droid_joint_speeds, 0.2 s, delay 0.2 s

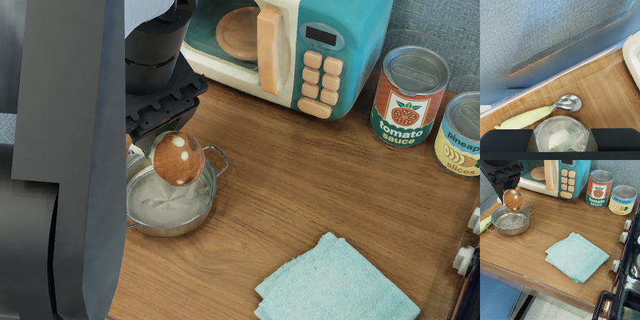R joints 21 106 77 -45 -15 -40, 339 148 79, 15 33 -93, 90 -44 -2, 13. Camera 2 -112 624, 53 27 -81, 45 -89 0

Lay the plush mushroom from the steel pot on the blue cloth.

[-0.41, -0.18, -0.20, -0.10, -0.09, -0.42, 0.90]
